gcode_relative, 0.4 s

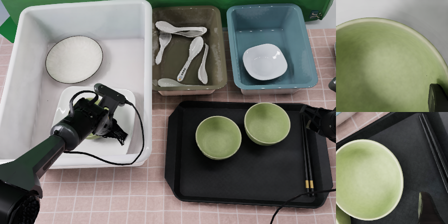R 306 -314 149, 32 7 -95, -44 -87 -21, 27. L 340 219 68, 28 8 -96, -43 -88 -20, 5. Camera -1 -1 882, 43 6 -90, 2 -100 -5

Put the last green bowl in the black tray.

T1 G91 G1 X3.0 Y-2.3 Z14.5 A-0.4 B-0.4 C-1.5 S28.4
T2 G91 G1 X-0.3 Y0.8 Z0.2 A0.0 B-0.2 C0.0 S0.0
